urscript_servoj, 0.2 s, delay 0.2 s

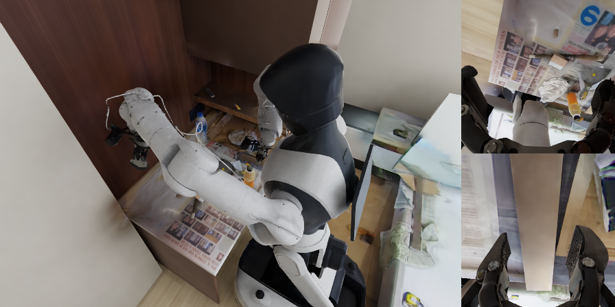R joints -138 97 76 -128 81 -13 -15, 277 -289 24, 17 2 -99, 12 -99 0, 68. L joints -48 -73 46 -55 -52 43 -80, 550 207 378, 13 5 -99, 37 -93 0, 117. Camera -55 583 1099, 34 -57 -74, -86 -52 0
servoj([-2.4114, 1.6865, 1.3255, -2.2415, 1.4082, -0.2249, -0.2703]) # right
rq_move(112) # right
servoj([-0.8387, -1.2822, 0.8064, -0.9668, -0.9115, 0.7546, -1.3995]) # left
rq_move(7) # left

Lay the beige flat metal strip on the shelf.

servoj([-2.4453, 1.6568, 1.3410, -2.2183, 1.3983, -0.1933, -0.2847]) # right
rq_move(119) # right
rq_move(4) # left
